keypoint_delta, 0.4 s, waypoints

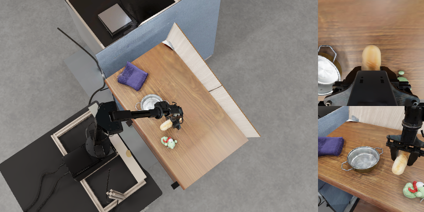R 52 1301 342, -2 100 -1, 57 1 -82, 31. Camera 1356, 0 95 30, 100 0 0

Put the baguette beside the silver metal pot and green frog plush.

R499523493516499476479499525
